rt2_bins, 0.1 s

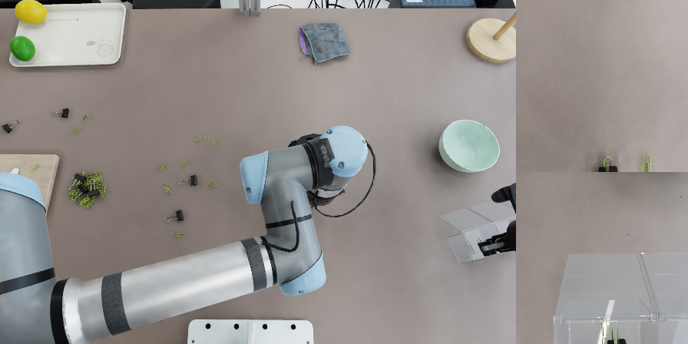R 271 -519 44, 0 0 -100, 25 -97 0, 7. L 378 -141 19, 0 0 -100, 25 -97 0, 7. Camera 181 -11 785, 34 -1 -94, -1 -100 1

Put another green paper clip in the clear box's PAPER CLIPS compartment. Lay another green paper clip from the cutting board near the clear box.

0 128 128 128 128 128 128 204 128 128 128 128 128 128 204
